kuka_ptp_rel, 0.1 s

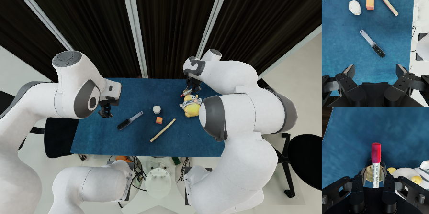R joints 14 31 -12 -109 24 128 -7, 588 -190 65, -16 21 -97, -80 -60 0, 33. L joints 0 -41 -1 -154 0 112 45, 324 250 305, -1 1 -100, -100 0 1, 85. Camera 114 -3 879, 36 2 -93, 7 -100 0

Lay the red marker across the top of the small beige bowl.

R: PTP_REL {A1 -0.07, A2 -1.06, A3 -0.36, A4 0.53, A5 -0.64, A6 -1.57, A7 0.41}
